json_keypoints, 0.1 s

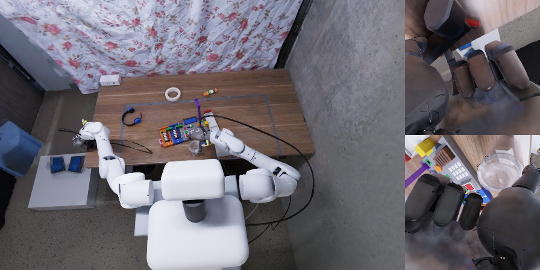R 383 -4 119, 3 2 -100, -88 -47 -3, 91, tips -58 -104 236, -61 -212 242, -20 -140 138, -1 -142 133, 16 -149 128. L 504 695 14, 6 -25 -97, -30 92 -25, 28, tips -84 143 213, -83 183 217, -43 152 124, -25 150 119, -8 162 112. Camera -192 -21 1305, 47 -1 -88, -6 -100 -1
{"right": {"points": [380.2, -5.5, 238.5, 432.4, 22.6, 120.2, 334.1, -29.7, 116.9], "thumb": [-57.7, -104.0, 236.5], "index": [-61.4, -211.7, 242.1], "middle": [-19.6, -139.9, 137.9], "ring": [-0.9, -141.6, 133.2], "little": [16.2, -149.3, 128.0]}, "left": {"points": [496.9, 724.3, 130.3, 496.6, 716.8, 8.2, 510.8, 672.8, 20.2], "thumb": [-84.5, 142.8, 212.8], "index": [-83.5, 183.0, 217.3], "middle": [-42.8, 152.1, 124.2], "ring": [-25.1, 150.2, 118.7], "little": [-8.5, 161.7, 111.5]}}

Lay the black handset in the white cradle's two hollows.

{"right": {"points": [380.4, -6.2, 238.0, 433.8, 22.3, 119.8, 333.1, -31.0, 116.4], "thumb": [-57.6, -104.1, 236.5], "ring": [-0.9, -141.7, 133.1]}, "left": {"points": [498.1, 724.1, 129.3, 502.0, 702.9, 10.8, 508.0, 684.6, 15.9], "thumb": [-81.5, 148.0, 211.3], "index": [-81.5, 178.8, 216.2], "little": [-8.5, 161.8, 111.5]}}
